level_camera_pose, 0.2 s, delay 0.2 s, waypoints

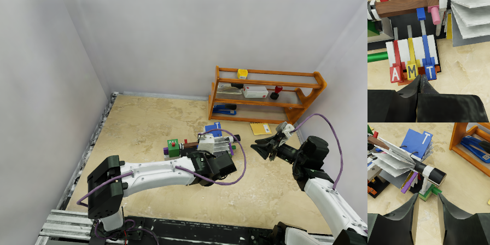R 307 621 381, -69 18 70, 71 0 70, 27. L 79 682 313, 1 69 72, 100 0 -1, 0. Camera 819, 1 79 62, 100 -2 0
R577655345431518570571500570027 L520670328501569572600500499000

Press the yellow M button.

R577655345431518570571501570028 L517665330501567574600500499000
